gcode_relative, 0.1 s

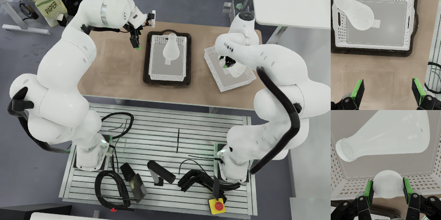R 487 -305 104, -1 0 -100, -92 -39 1, 52. L 461 163 263, 3 -20 -98, -99 -12 0, 82. Camera -240 -9 1137, 37 1 -93, 8 -100 2

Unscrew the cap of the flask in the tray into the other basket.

T1 G91 G1 X-0.4 Y-0.3 Z-14.1 A0.0 B0.0 C0.0 S12.2
